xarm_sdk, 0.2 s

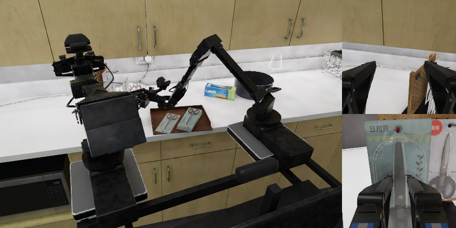R 475 104 198, 56 82 11, 83 -56 1, 18. L 294 312 466, 100 7 5, 7 -100 -1, 65. Camera -591 313 747, 79 -32 -53, -37 -93 0
right.set_servo_cartesian([474.6, 103.5, 197.9, 4.2, -83.5, -128.6])
right.set_gripper_position(241)
left.set_servo_cartesian([294.2, 311.5, 466.2, -6.3, -87.3, -169.9])
left.set_gripper_position(850)

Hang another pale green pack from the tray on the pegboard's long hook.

right.set_servo_cartesian([477.0, 107.1, 195.8, 2.2, -83.8, -126.4])
right.set_gripper_position(166)
left.set_servo_cartesian([294.2, 311.4, 466.2, -6.6, -87.3, -169.6])
